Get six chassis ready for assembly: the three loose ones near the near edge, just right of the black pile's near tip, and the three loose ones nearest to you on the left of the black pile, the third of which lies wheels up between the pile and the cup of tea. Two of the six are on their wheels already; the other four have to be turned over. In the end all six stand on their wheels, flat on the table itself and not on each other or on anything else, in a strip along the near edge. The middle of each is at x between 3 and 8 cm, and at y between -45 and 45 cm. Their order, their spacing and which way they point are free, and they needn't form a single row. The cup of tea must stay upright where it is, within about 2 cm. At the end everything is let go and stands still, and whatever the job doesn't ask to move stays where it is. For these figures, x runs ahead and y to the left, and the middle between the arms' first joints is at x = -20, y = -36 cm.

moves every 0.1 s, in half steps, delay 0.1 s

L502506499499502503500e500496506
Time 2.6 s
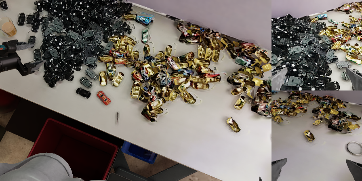C572 R609725249499558581600501501078e565657141 L413723358564558550562498422078e378662254

L506526500495508510500e502488523
L511552500491516522500e503476545
L511574496486524532500e507466568
L506588494483532542500e515458586
L494594489482536551500e526452597
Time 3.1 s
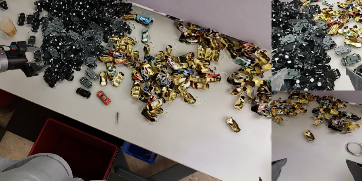C572 R609725249499558581600501501078e565657141 L414738357557575534548503413078e381656266

L480588490483542555500e538450603
L467580490483546559500e552454607
L453566500485546560500e564456605
L441540514489548559500e572458596
L441522525492546556500e576466583
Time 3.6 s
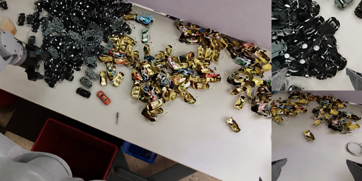C572 R609725249499558581600501501078e565657141 L405755357519598507508506400078e392645289

L444508528495542551500e573472570
L454496531496536542500e566480555
L466492529497528533500e553488541
L481494519498516520500e531494523
L492498507499506509500e513498508
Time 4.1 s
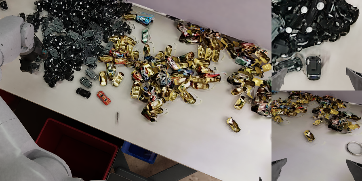C572 R609725249499558581600501501078e565657141 L395755363488599503479500402078e406640302

L496500501
L497500499
hold
hold
L498508501501500510465
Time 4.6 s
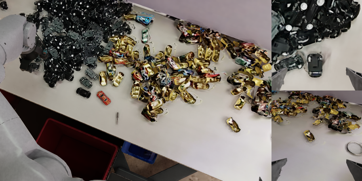C572 R609725249499558581600501501078e565657141 L395755364486599503478500402078e409640304

L499518503505500521465
L502526499504500524478
L503526497502500525495
L502526499505500526500
L504526501505502526500
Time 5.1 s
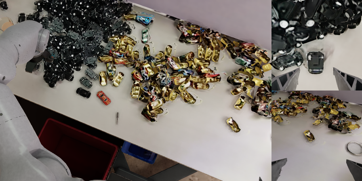C572 R609725249499558581600501501078e565657141 L393760365465593508480501402044e415642308

L506526498504500524500
L506526500504500524500
L501530502501500515500e545528520
L498536501e532528514
L488526502
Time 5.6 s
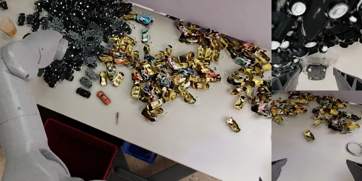C572 R609725249499558581600501501078e565657141 L394767365451587510480500402044e424648312

L491522499
L496512501500502500491
L495498504501504502491e507500502
L498498501500500500479
L501500502500500500483
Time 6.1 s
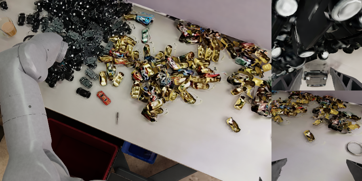C572 R609725249499558581600501501078e565657141 L392770364451587510480500402030e428650314

L501500502500500500490
L503500501500500500490
L503500501502500499490
L506484500
L508468497
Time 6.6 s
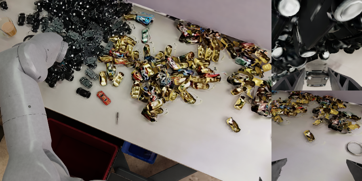C572 R609725249499558581600501501078e565657141 L393769365451587510480500402030e426648313

L504454501504494486490
L502448499508486469490
L497446491511482464490
L502452480510484463490
L505458473510484463490
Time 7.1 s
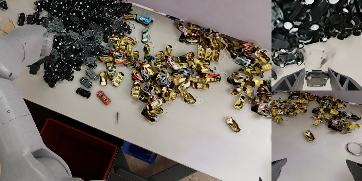C572 R609725249499558581600501501078e565657141 L395757363472595512490509401030e414637306

L506460468512482462490
L503476480507490478490
L502492493504496492490
hold
hold
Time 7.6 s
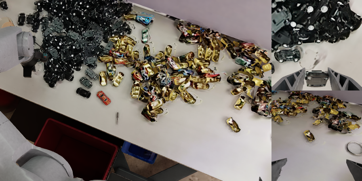C572 R609725249499558581600501501078e565657141 L396752359487598515500515401030e401631296

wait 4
L501502491504494486490
L505506483508488469490
L505508477508484463490
L507504478510484463490
L508500480511484464490
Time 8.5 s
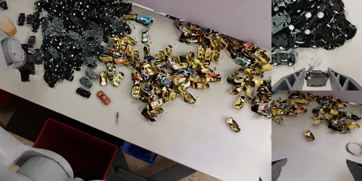C572 R609725249499558581600501501078e565657141 L397753355508597521513520403030e393634288

L505500479510484463490
L506498481510484463490
L500498481510484467490
L500498481510484467490
L499500479509484465490
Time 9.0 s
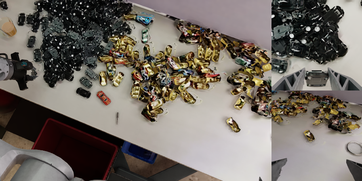C572 R609725249499558581600501501078e565657141 L399753350535588533533521408030e387636280

L498504477509484465490
L498504477510486467490
L500506475510486467490
L500508477508484468490
L500512477507484466490
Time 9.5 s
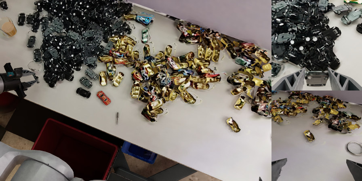C572 R609725249499558581600501501078e565657141 L400753345555569546551515416030e384643277

L499512479509486465490
L497518480509486465490
L496520482509484465490
L495526485508486468490
L492528488507488472490
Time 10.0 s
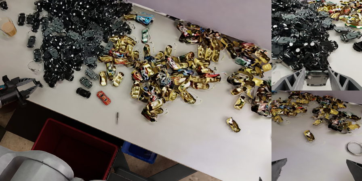C572 R609725249499558581600501501078e565657141 L401757340568545558564502424030e382659271

L484522491507490485505
L478520486504496494500
L472520480
L469524479
L471536476488498515500
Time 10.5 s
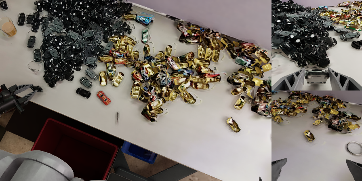C572 R609725249499558581600501501078e565657141 L396762336569538562567500426030e383669267

L476542481476498528500
L485536482470502530500
L491534486470502530500
L497520491483502517514
L503502497497502503511
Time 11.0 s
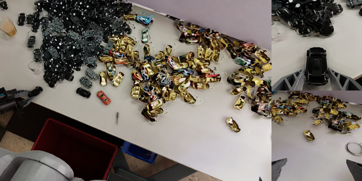C572 R609725249499558581600501501078e565657141 L392771333557564552567500426034e382660271

L498484494488500513506
L493468492477500525500
L489450493475502530500
L492454490473502531500
L492456490471504531500
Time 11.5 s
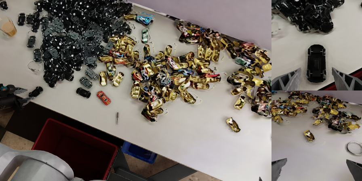C572 R609725249499558581600501501078e565657141 L390764331542582539569500427041e385643277

L494454494473504531500e546410545
L498468501487502517500e535446534
L502490499496502506500
L501502496
hold
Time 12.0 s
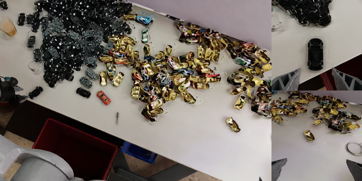C572 R609725249499558581600501501078e565657141 L389759330530591528568500426041e390630283

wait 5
L497500510502496499500e497504497
L487502536509486501500e490512489
L472502571517470505500e479524478
L461500599521456505500e472536469
L457498613523446505500e470552468
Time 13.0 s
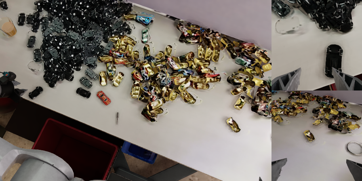C572 R609725249499558581600501501078e565657141 L383759342520589541581509442041e387635280

L460500616520440502500e473566471
L473502609516438497500e479578478
L490504599510440492500e490584489
L515508584502446489500e503586501
L539508573497454484500e514582514
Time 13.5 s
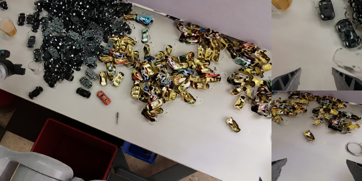C572 R609725249499558581600501501078e565657141 L375761366493586551599512493041e384652276

L559504564492464484500e521576522
L571498556490474484500e527562529
L576492547490484484500e530548530
L564490537493490487500e524534527
L540492524497494492500e517520517
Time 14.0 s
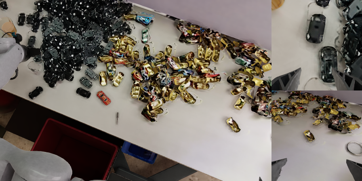C572 R609725249499558581600501501078e565657141 L390761377493591541599501515041e388666280

L517496513e507508508
L504498505
hold
hold
hold
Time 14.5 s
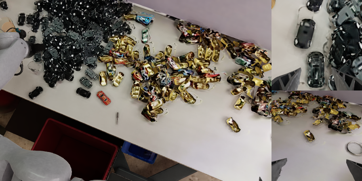C572 R609725249499558581600501501078e565657141 L392761378494591540599500515041e391669283

L493518515496498499500
L488534532491496499500
L497536527495494498500
L505528515
L500524506
L502522506
